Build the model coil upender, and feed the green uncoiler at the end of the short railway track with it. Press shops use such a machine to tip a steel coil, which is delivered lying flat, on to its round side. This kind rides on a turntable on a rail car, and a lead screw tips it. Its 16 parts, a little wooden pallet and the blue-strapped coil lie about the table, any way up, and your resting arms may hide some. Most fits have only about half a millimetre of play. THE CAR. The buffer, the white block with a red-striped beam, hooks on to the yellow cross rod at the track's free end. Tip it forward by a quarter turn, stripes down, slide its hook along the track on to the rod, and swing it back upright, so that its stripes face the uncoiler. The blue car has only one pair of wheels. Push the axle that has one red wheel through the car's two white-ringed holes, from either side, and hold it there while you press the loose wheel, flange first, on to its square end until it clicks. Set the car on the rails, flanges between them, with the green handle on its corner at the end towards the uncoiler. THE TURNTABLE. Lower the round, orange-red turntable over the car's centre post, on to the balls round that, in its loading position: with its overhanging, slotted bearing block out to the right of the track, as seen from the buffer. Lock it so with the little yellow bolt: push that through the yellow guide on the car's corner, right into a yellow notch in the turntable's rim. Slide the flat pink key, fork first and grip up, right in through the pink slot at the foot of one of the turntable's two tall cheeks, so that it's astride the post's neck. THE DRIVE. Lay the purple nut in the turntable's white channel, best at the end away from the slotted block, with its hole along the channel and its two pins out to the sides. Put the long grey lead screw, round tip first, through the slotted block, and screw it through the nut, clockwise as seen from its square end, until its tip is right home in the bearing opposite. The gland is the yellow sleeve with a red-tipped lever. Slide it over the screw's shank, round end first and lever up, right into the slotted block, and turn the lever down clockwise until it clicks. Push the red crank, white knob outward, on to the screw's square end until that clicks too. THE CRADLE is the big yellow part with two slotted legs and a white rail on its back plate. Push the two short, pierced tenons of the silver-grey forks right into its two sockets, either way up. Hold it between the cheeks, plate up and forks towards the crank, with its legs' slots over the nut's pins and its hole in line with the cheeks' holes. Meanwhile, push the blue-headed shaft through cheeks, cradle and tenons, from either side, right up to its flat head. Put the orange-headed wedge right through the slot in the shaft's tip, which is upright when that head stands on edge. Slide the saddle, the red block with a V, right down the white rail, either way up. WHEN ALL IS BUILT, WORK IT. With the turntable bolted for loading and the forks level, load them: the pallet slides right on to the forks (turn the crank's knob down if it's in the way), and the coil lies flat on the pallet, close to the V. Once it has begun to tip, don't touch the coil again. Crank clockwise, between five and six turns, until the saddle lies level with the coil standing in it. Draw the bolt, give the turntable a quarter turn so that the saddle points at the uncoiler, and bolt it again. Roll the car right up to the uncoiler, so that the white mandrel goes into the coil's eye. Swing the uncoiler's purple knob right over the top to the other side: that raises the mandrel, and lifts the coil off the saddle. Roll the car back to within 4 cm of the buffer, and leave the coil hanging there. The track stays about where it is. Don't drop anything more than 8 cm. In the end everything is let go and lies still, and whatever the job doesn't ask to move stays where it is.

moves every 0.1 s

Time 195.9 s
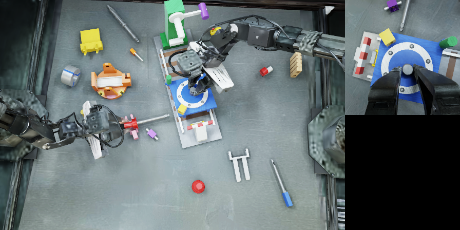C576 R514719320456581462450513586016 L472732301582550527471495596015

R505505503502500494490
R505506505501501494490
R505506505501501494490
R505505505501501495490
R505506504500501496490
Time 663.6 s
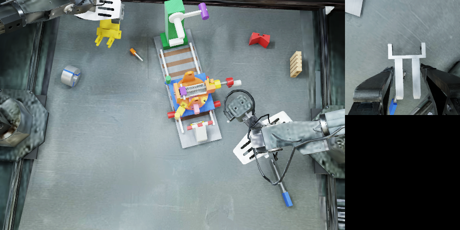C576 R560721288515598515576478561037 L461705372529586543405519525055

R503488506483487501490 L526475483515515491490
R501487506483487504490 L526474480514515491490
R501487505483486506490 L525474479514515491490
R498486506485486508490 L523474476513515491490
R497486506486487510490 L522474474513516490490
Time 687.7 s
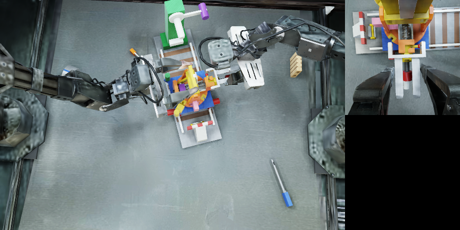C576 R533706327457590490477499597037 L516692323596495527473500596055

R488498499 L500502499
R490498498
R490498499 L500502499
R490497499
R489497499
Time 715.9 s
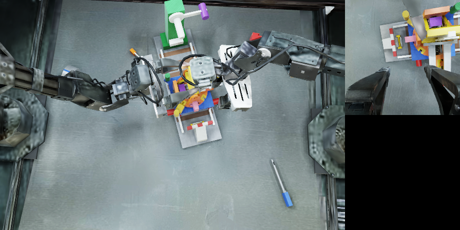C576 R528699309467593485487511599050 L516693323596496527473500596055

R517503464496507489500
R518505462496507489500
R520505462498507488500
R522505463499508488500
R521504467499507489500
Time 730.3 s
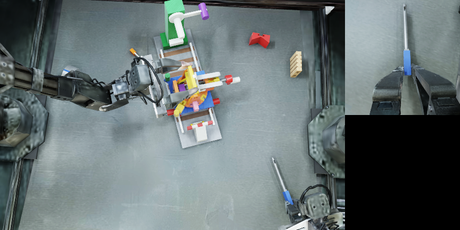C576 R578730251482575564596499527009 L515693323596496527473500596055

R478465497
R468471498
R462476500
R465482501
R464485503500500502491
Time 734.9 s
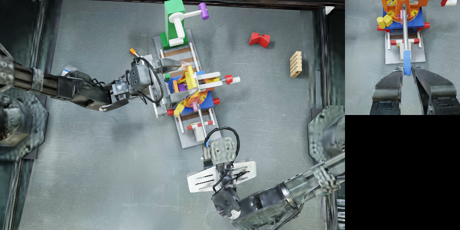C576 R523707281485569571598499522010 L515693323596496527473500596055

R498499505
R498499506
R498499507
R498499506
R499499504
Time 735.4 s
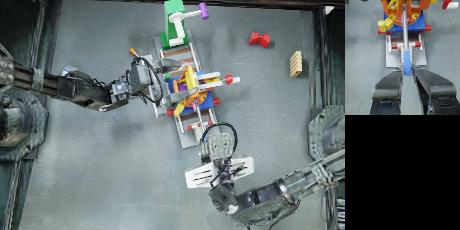C576 R522707283485569571598500521010 L515693323596496527473500596055

R501499502
R501499501
R501499501
R501499501
R501498501
R501499501
R501499501
R501499501
R501499501
R501498501
R501499501
R501499501
R501499501
R501498501
R501499501
R501499501
R501498501
hold
R501498501
R501498501
R501498500
R501497500
R500497501
R501498500
R500498503
R499498506
R499498507
R499497507
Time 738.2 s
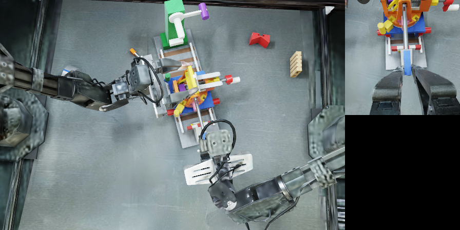C576 R522707285485568571598499522010 L515693323596496527473500596055

R499497507
R499497507
R499497508
R499497508
R499497507
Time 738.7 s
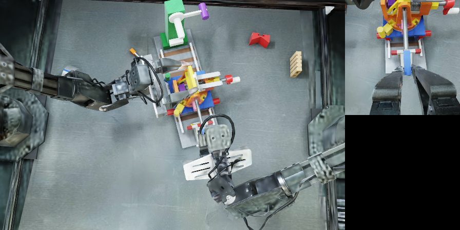C576 R521707288485569571598499522010 L515693323596496527473500596055

R499498509
R499498506
R500497503
R500497501
R500497502
R500497502
R500497501
R500497501
R500498501
R501498502
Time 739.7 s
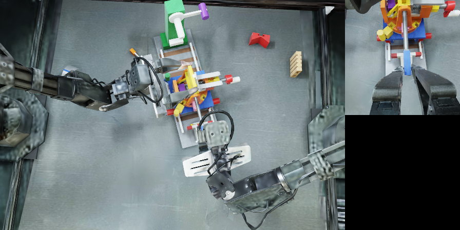C576 R521707289485569571598499522010 L515693323596496527473500596055

hold
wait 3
R499499504
R498500506
R498500508
R498500509
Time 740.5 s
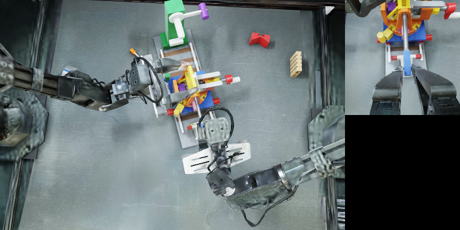C576 R521707291484569571598500522010 L515693323596496527473500596055

R498500509
R498501509
R497500509
R497500510
R497500509
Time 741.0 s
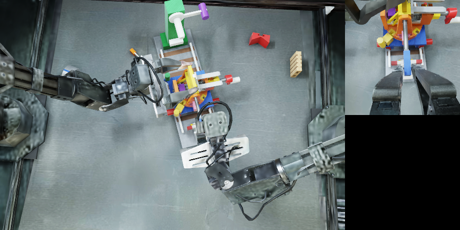C576 R520707294484569571598500522010 L515693323596496527473500596055

R498501509
R498501509
R498501508
R497500509
R497501509
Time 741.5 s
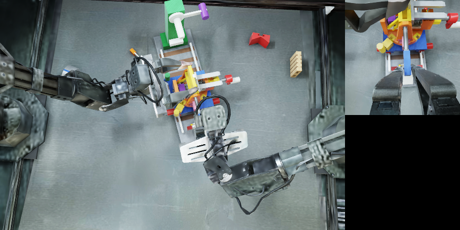C576 R519707298484569571598499522010 L515693323596496527473500596055

R497501509
R498501509
R498501509
R498500509
R498501509
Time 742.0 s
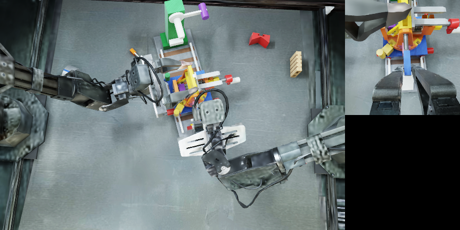C576 R518707301484569571598499522010 L515693323596496527473500596055

R498501509
R497501509
R498501509
R497501508
R498501508
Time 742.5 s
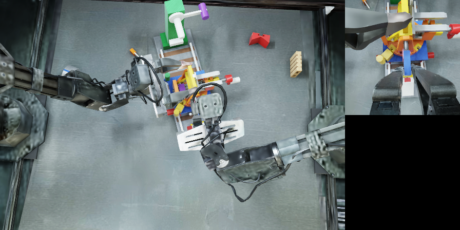C576 R518707304484569571598499522010 L515693323596496527473500596055

R498500509
R497500509
R498501509
R498501509
R497501509
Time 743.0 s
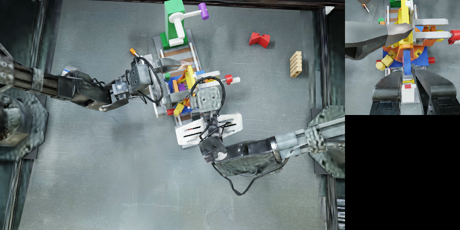C576 R517706307484569571598499522010 L515693323596496527473500596055

R498501508
R498501505
R499501503
R499501503
R499501503
R499501503
R499501503
R499501503
R499501503
R499501503
R499501503
R499501503
R499501503
R499501503
R499501503
R499501503
R499501504
R499501503
R499501503
R499501503
R499501503
R499501503
R500501503
R499501503
R499501503
R499501503
R499501504
R499501504499500500491
R499501505
R499502506
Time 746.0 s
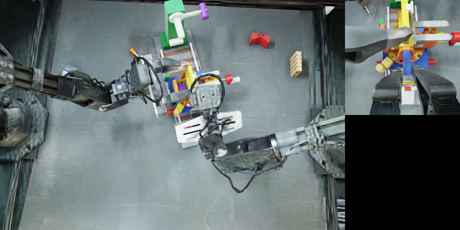C576 R517706308484569571597499523010 L515693323596496527473500596055

R499501505501500501491
R499502505
R499502505
R499501503 L501500498
R499501504 L501500498
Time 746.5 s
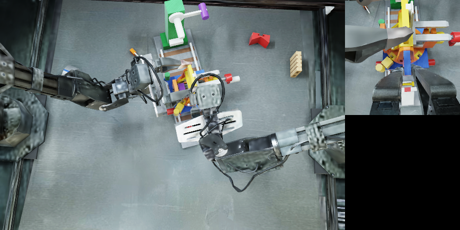C576 R517706309483569571597500523010 L515693323596496528472500596055

R499501504 L501500498
R499501504
R499502504
R499502504
R499501504
R499501504
R499501504
R499501503 L501500498
R499500504
R499502503
R499501503 L501501498
R499501503
R499501503
R500501501
R502501500
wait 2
R501501500500501500515 L500500499499500500514
R500501500500501500515 L500499499499500500510
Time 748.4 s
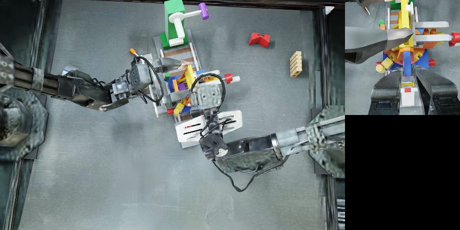C576 R517706309483568571597500523017 L516693322596496527473500596059

R501502499499500499512 L500500499500500500509
R501503495 L499500505
R501503494 L497501510
R501503494 L497500512
R501502493 L497499511
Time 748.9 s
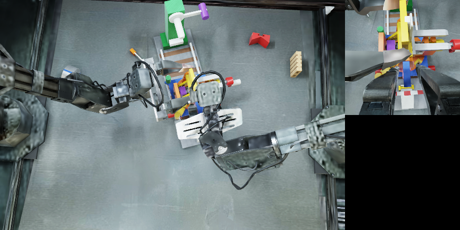C576 R517706310484568572598500522023 L516693320597496525475500597064

R501503494 L497501511
R501503494 L497500511
R501502494 L497500512
R501503494 L497500511
R501503494 L497500511
R500501494 L498500510
R500501495 L498500509
R499500497 L497500510
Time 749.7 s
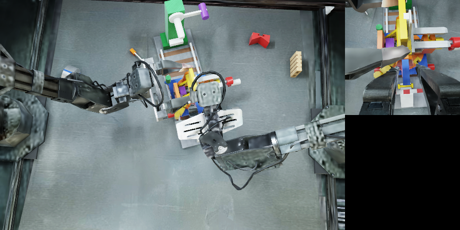C576 R517707310485569571598500522023 L516693320597496525475500597064

R499500496 L498500510
R499500496 L498500509
R499500497 L498500509
R499500496 L497500510
R499500497 L498500509
R499499498 L498500509
R499499498 L498500509
L498500510
L498500509
L498500509
L498500509
L497500509
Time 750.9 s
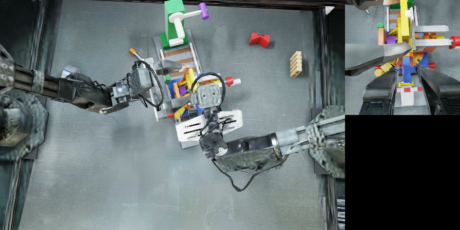C576 R517707309484569571597500522023 L516693320597496525475500597064

L498499509
L498500509
L498499510
L497500510
L498499510
R503493492500501500500 L486501506498498501500
R505485483499502500500 L474502504497498501500
R506482478496504501500 L470504505494498502500
R506483478494505502500 L473506507491498503500
R505490482490509502500 L481509512487497505500
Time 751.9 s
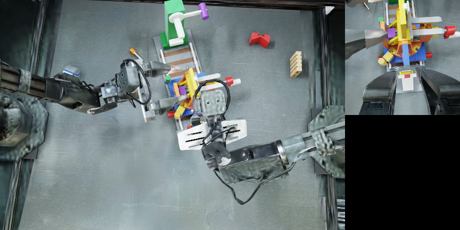C576 R519702301487572568598501518023 L509694320597500525475508597064

R504496484488511502500 L486513516484496508500
R502500486485513503500 L491513521482495509500
R500503487484514503500 L492515522480495510500
R499504488483515502500 L493512523480494509500
R499504488483515502500 L493509523481493508500
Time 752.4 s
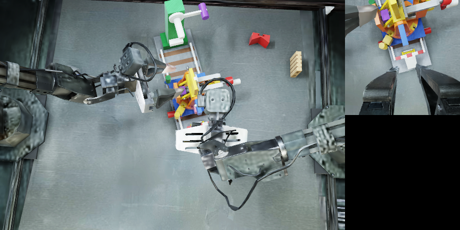C576 R519701293493586551600508500023 L506701325594522526468531590064

R497504487483515501500 L492507523481492508500
R496504486483515501500 L491506523481491508500
R495504485483515501500 L488506522482490508463
R494502484483515501500 L487504522482490508463
R492505483483514501500 L485503522482489508476
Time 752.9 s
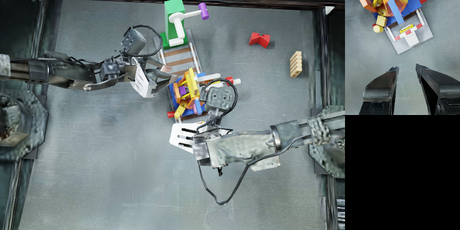C576 R516701285498596528597509477023 L502706331586543527453550573030

R491506483482514501500 L483504523483488508494
R490508483482514501500 L482503522484487508500
R488509483482514501500 L481502521484487508500
R486510483482514501500 L479501521483486507500
R486510483482515501500 L477501521483485507500
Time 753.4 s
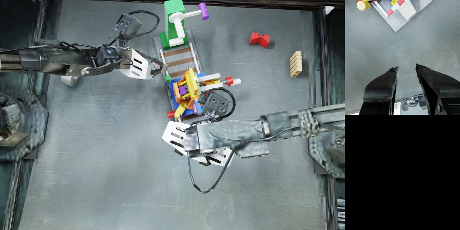C576 R512703277499600503591502458023 L495708337574561527435558549027

R485507484482515501500 L478502521484484507500
R484506485483515501500 L480502521485484508500
R483504486483515501500 L483504522487485508500
R482503486483516500500 L485506522487485508500
R482505488484515500500 L487510521486484508500
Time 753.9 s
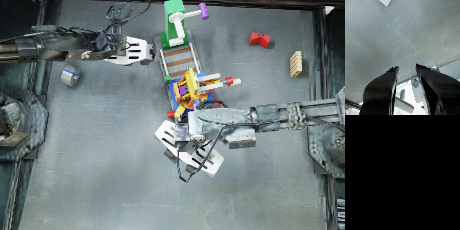C576 R506704269494598479580492441023 L489711344560576526420557519027

R482505489485514500500 L488513521485484508500
R484511490487512500500 L488513519484484508500
R486515489489510500500 L488512519484484507500
R491514495494507499500 L487512517484484507500
R498510499497504498500 L488511516484484507500
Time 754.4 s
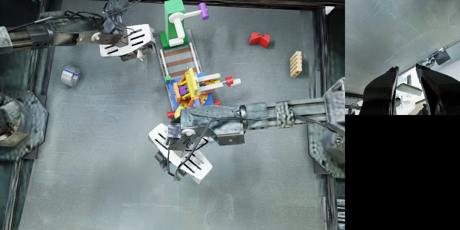C576 R500707265489593466573484434023 L485717349545587518413548489027

R500507502498503498500 L488509515484483508500
R501506502499502498500 L487509514484483508500
R501506502 L488508513484484507500
R501506503499502498500 L487507513484484507500
R501506503499503498500 L486506512484483507500
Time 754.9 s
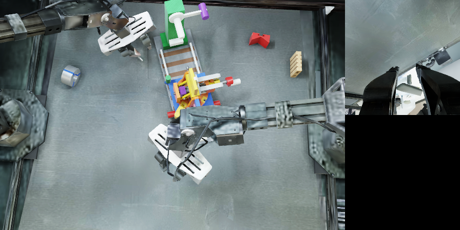C576 R500707264489593466573484433023 L481721353531595505414531460027

R501506503499502498500 L487504511484483507500
R501505503 L487503510484484507500
R501506502 L487503510483484507500
R501506503 L488504508484485507500
R501506502 L489505507485486506500
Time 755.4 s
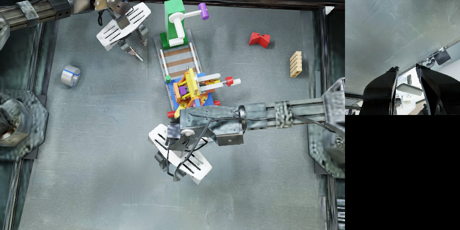C576 R500707264489593466573484433023 L477723355521597488422509438027

R501506503 L493506506490489504500
R501505503 L494507504493493503500
R501505503 L496507503496495501500
R501505502 L496507503496495501500
R501504502 L496507504497495501500
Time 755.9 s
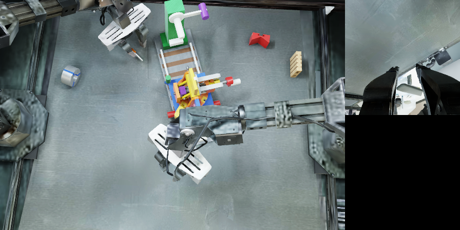C576 R499707264489593466572484433023 L476727355518597482426501432027

R501505502 L496505504497495501500
R501504502 L497502505498496500500
R501503502 L496500505499497500500
R501504502 L496499506
R501503502 L496498505499497500500
R501503502 L496499504499497500500
R501503502 L496499505499497500500
R501503502 L495499505499497500500
R501503502 L495499505
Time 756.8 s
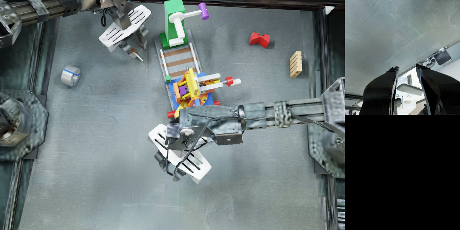C576 R500708265490593465572483433023 L476728354517597481427500431027

R501503502 L496498505
R501503501 L496499505
L495499505
L496498505
L496498505
L496498505
L496498505
L496499505
L496498505
L496499505
L495499505
L496498505
L496499505
L496498505
L496498505
L496498505
L496499504
L496502504
